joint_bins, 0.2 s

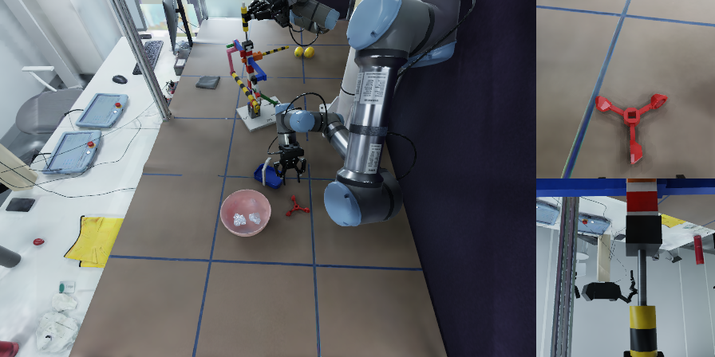R joints 25 -51 124 -61 54 -148, 498 -22 524, 86 47 -22, -48 88 1, 22. L joints -28 -98 -118 -62 -102 -163, 298 466 77, -13 55 -83, 97 23 0, 59. Camera 360 1117 1016, 3 -58 -82, -100 -4 -2

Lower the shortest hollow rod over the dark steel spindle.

128 128 128 128 128 128 0 128 128 128 128 128 128 171
